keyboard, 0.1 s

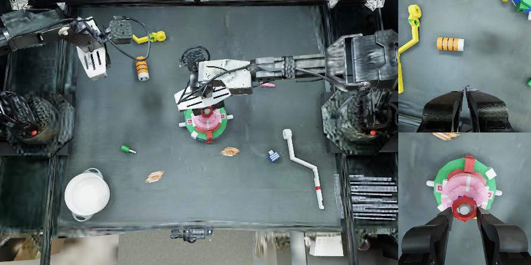R 20 872 280, 1 100 -1, -95 1 -30, 31. L -246 816 389, 19 98 6, 27 1 -96, 0. Camera 990, 0 97 24, 100 0 0

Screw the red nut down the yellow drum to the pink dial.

R> s1 e4 x31
